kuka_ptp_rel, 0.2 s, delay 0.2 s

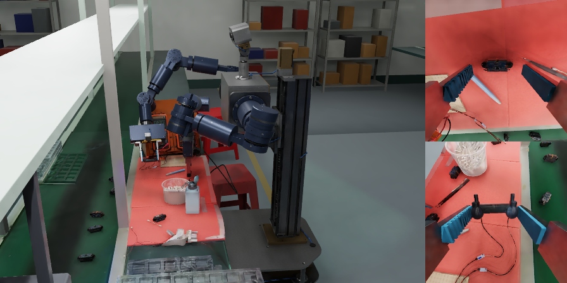R joints 10 89 119 67 20 38 -110, 488 -12 102, -9 65 -76, 99 15 0, 64. L joints -14 122 15 -73 -109 73 84, 311 -38 43, 0 0 -100, 8 100 0, 73. Torso joints 429. Base. Camera 353 1810 844, -8 -94 -34, -100 8 0

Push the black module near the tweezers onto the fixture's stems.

R: GRIP(23.2)
L: PTP_REL {A1 1.02, A2 0.20, A3 1.35, A4 0.24, A5 0.55, A6 -0.90, A7 0.05}
L: GRIP(33.0)
